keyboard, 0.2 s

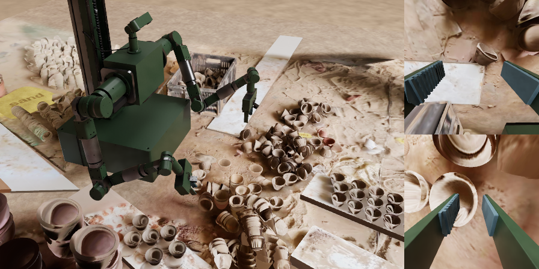R -41 1261 1373, 40 89 23, -7 27 -96, 34. L 267 1166 1888, 0 100 0, -37 0 -93, 86. Camera 1294, 0 56 83, 100 0 0

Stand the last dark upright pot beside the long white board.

R> d1 x1
